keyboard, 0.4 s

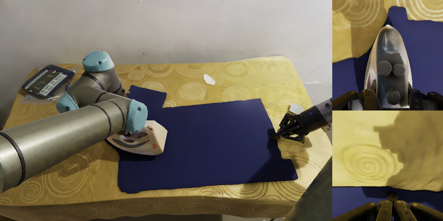R 361 758 472, -71 71 -3, 4 0 -100, 2. L -187 681 484, 9 100 -1, 19 -1 98, 44. Camera 775, -6 77 64, 100 7 0

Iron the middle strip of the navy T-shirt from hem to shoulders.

R> x1 L> a22 s1 x40
